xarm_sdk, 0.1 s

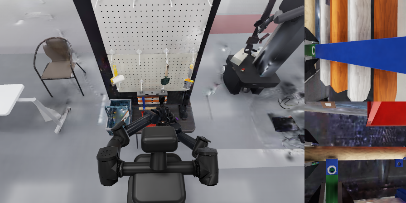R 602 -85 127, 95 30 -1, 1 0 100, 24. L 586 -45 189, 76 2 -64, 3 -100 0, 18. Camera -156 18 1342, 57 1 -82, 0 -100 -1
right.set_servo_cartesian([601.9, -85.4, 127.3, 90.4, 0.0, 107.6])
right.set_gripper_position(191)
left.set_servo_cartesian([585.5, -45.1, 189.4, -179.9, -49.8, 1.5])
left.set_gripper_position(143)

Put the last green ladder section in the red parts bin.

right.set_servo_cartesian([602.1, -85.5, 127.6, 90.3, 0.0, 107.6])
right.set_gripper_position(0)
left.set_servo_cartesian([585.6, -38.3, 189.9, -179.9, -49.8, 1.5])
left.set_gripper_position(0)
